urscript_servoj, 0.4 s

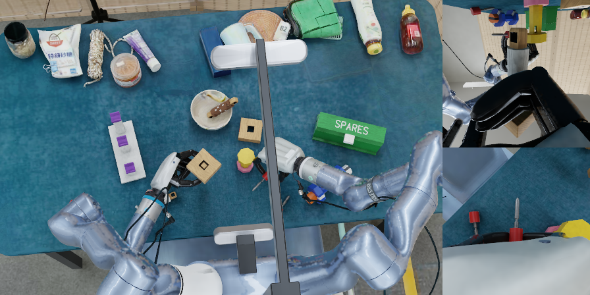R joints 47 -75 4 -108 -66 41 -28, 299 -89 65, -32 35 -88, 73 68 0, 15, tips -5 98 111, -22 109 141, -25 79 89, -39 79 74, -58 82 68. L joints -43 -105 23 -81 66 96 -45, 315 74 117, -2 -100 5, 100 -2 6, 23, tips 3 97 119, 24 117 143, 24 77 86, 39 75 74, 56 75 66. Camera -133 70 1474, 35 -3 -94, -8 -100 0
servoj([0.8222, -1.3087, 0.0623, -1.8858, -1.1488, 0.7219, -0.4874]) # right
rq_move(216) # right
set_thumb([-0.005, 0.098, 0.111]) # right
set_index([-0.022, 0.109, 0.141]) # right
set_middle([-0.025, 0.079, 0.089]) # right
set_ring([-0.039, 0.079, 0.074]) # right
set_little([-0.058, 0.082, 0.068]) # right
servoj([-0.7570, -1.8295, 0.3965, -1.4105, 1.1594, 1.6767, -0.7783]) # left
rq_move(196) # left
set_thumb([0.003, 0.097, 0.119]) # left
set_index([0.024, 0.117, 0.143]) # left
set_middle([0.024, 0.077, 0.086]) # left
set_ring([0.039, 0.075, 0.074]) # left
set_little([0.056, 0.075, 0.066]) # left

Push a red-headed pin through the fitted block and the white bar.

servoj([1.0594, -1.2193, 0.1992, -1.8877, -0.9125, 0.5922, -0.4234]) # right
rq_move(255) # right
servoj([-0.7570, -1.8295, 0.3964, -1.4113, 1.1594, 1.6775, -0.7776]) # left
rq_move(255) # left
set_index([0.024, 0.116, 0.143]) # left
